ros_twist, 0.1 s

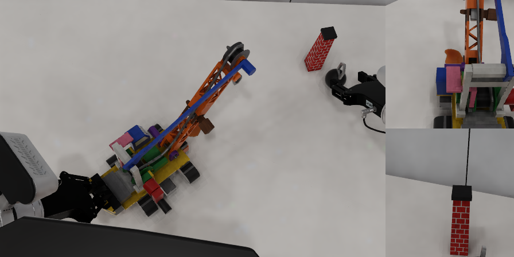R 466 -354 56, 75 18 -64, 24 -97 0, 52. L 261 109 98, 36 -50 -79, -80 -60 2, 12. Camera 97 -34 756, 38 -2 -93, -4 -100 0

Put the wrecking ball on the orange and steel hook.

right_twist: {linear: {x: 0.024, y: 0.003, z: -0.041}, angular: {x: 0.00, y: 0.00, z: 0.00}}
right_gripper: {position: 0.052}
left_twist: {linear: {x: 0.000, y: 0.000, z: 0.000}, angular: {x: 0.00, y: 0.00, z: 0.00}}
left_gripper: {position: 0.000}
